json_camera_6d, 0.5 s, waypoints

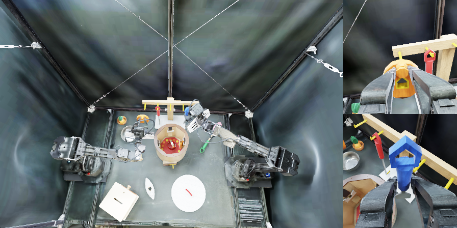R 83 3 1009, -58 -35 73, 73 -62 29, 17. L -163 29 1028, 8 -87 49, 99 12 7, 17. Camera 1252, 1 -44 -90
{"right": {"position": [0.083, 0.003, 1.009], "rotation": [-0.350, -0.704, -0.618, 0.732, -0.617, 0.288], "gripper": 0.017}, "left": {"position": [-0.163, 0.029, 1.028], "rotation": [0.120, -0.482, -0.868, 0.990, 0.124, 0.068], "gripper": 0.017}}

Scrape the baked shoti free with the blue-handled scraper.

{"right": {"position": [0.120, 0.030, 1.002], "rotation": [-0.467, -0.587, -0.661, 0.437, -0.803, 0.405], "gripper": 0.000}, "left": {"position": [-0.161, 0.000, 1.040], "rotation": [0.050, -0.404, -0.913, 0.998, 0.046, 0.034], "gripper": 0.000}}
